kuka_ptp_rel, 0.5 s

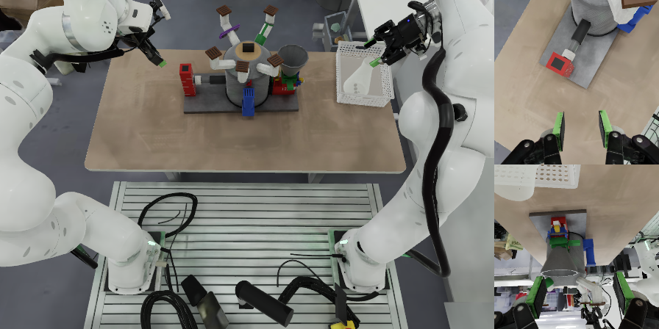R joints 32 11 -52 -98 46 84 62, 564 -397 263, -4 66 -75, -100 -6 1, 77. L joints -27 -22 16 -123 -8 119 50, 504 287 302, 23 -28 -93, -83 -55 -3, 41. Camera -192 25 1009, 43 -2 -91, 0 -100 2

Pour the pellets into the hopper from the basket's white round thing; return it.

R: PTP_REL {A1 -21.18, A2 16.47, A3 4.51, A4 -1.26, A5 27.13, A6 -8.41, A7 -9.59}
R: GRIP(75.9)
L: GRIP(40.8)
